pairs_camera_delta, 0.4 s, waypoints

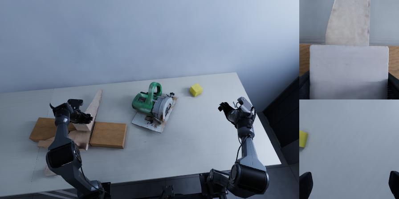R 427 82 964, 16 2 99, 65 75 -12, 99. L -383 117 1021, 5 31 95, 100 6 -7, 79. Camera 1053, -2 -55 -83

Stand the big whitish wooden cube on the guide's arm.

R: position x=+0 y=+0 z=+0 rotation rx=+0.0 ry=+0.0 rz=-0.1 grip=+1 | L: position x=-2 y=+3 z=+10 rotation rx=+1.6 ry=+0.4 rz=-0.2 grip=-41
